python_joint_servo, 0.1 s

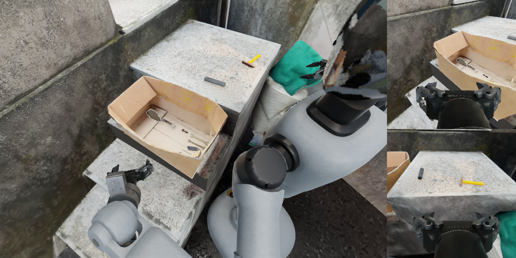R joints -143 48 112 121 55 -30 -49, 300 -465 356, 76 30 -57, 38 -93 1, 102. L joints 142 -53 -114 -120 -52 34 51, 303 482 359, 77 -27 -57, -34 -94 -3, 102. Camera -69 449 988, 49 -30 -82, -54 -84 -1
right.servo_j([-2.504, 0.843, 1.952, 2.113, 0.951, -0.524, -0.859])
right.gripper.move(0.102)
left.servo_j([2.478, -0.924, -1.995, -2.101, -0.909, 0.600, 0.889])
left.gripper.move(0.102)

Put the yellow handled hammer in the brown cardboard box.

right.servo_j([-2.506, 0.819, 1.951, 2.102, 0.946, -0.523, -0.863])
right.gripper.move(0.095)
